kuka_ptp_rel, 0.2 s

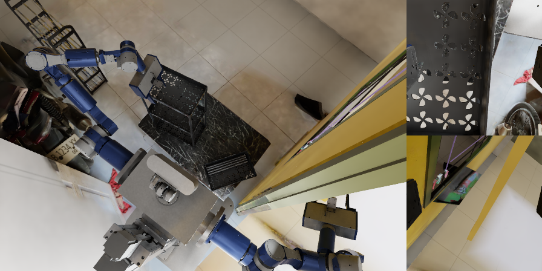R joints -41 29 138 -143 107 137 18, 342 -463 685, 80 2 -60, 31 -87 38, 86. L joints -80 43 58 -121 -140 72 37, 323 346 589, 5 -19 -98, -98 -18 -1, 86. Camera -4 -144 1664, 25 18 -95, 58 -81 0

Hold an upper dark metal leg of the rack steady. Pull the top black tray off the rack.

L: PTP_REL {A1 2.05, A2 2.32, A3 -1.48, A4 0.26, A5 -1.09, A6 -0.77, A7 1.29}
